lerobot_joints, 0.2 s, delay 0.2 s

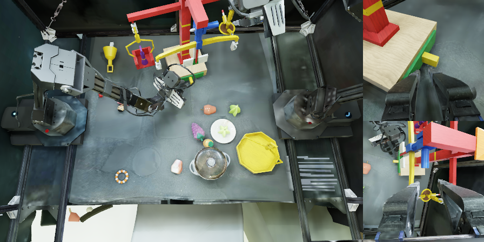R joints -20 -22 -2 -5 74 -43, 136 -140 412, 29 56 -78, 83 26 50, 27. L joints 3 32 29 122 46 -153, 154 -21 23, 64 -65 -42, -71 -70 -1, 11. Camera -257 -3 828, 29 0 -96, -2 -100 0
{"right_j1.pos": -20.0, "right_j2.pos": -21.7, "right_j3.pos": -1.8, "right_j4.pos": -5.0, "right_j5.pos": 74.0, "right_j6.pos": -43.1, "right_grip.pos": 43, "left_j1.pos": 2.8, "left_j2.pos": 32.2, "left_j3.pos": 29.5, "left_j4.pos": 122.4, "left_j5.pos": 45.8, "left_j6.pos": -153.0, "left_grip.pos": 17}

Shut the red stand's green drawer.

{"right_j1.pos": -20.0, "right_j2.pos": -21.7, "right_j3.pos": -1.8, "right_j4.pos": -5.0, "right_j5.pos": 74.0, "right_j6.pos": -43.1, "right_grip.pos": 44, "left_j1.pos": 0.3, "left_j2.pos": 30.5, "left_j3.pos": 31.0, "left_j4.pos": 119.0, "left_j5.pos": 46.8, "left_j6.pos": -152.2, "left_grip.pos": 16}
